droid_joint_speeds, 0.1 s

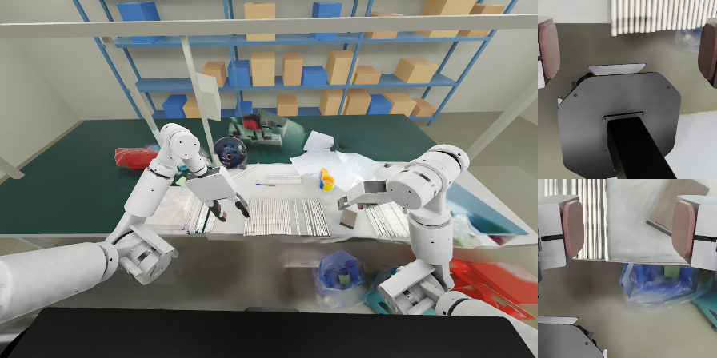R joints 133 -96 59 114 7 -133 -146, 516 -329 244, 41 0 -91, 0 -100 0, 71. L joints -124 -97 122 -96 -29 117 -49, 515 168 162, 0 -26 -97, 0 -97 26, 102. Torso joints 362. Base. Camera 63 -2 886, 69 2 -73, 2 -100 -1

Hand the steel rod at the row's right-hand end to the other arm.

[0.00, 0.00, 0.00, 0.00, 0.00, 0.00, 0.00, 0.31, 0.00, 0.00, 0.00, 0.00, 0.00, 0.00, 0.00, 0.00, 0.000, 0.050, 0.014, 0.00]
